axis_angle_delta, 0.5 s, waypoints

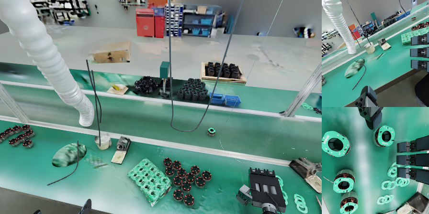R 301 -406 49, -20 -12 -97, -52 85 0, 71, tips -113 -56 137, -127 -135 138, -104 -155 138, -78 -173 130. L 218 409 141, 89 29 -35, 30 -95 -3, 114, tips -111 41 144, -161 175 130, -136 197 130, -109 215 122. Base. Camera 41 2 819, 75 0 -66, 0 -100 0

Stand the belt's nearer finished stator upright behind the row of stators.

right position: 0.0 0.0 2.8; rotation: -0.33 0.65 -0.69 0.4; gripper: 7.0; thumb: 0.0 0.0 0.0; index: 0.0 0.0 0.0; middle: 0.0 0.0 0.0; ring: 0.0 0.0 0.0
left position: -0.1 0.0 0.0; rotation: -0.40 -0.78 -0.48 0.2; thumb: 0.0 0.0 0.0; index: 0.0 0.0 0.0; middle: 0.0 0.0 0.0; ring: 0.0 0.0 0.0
base: 0.0 0.0 0.0
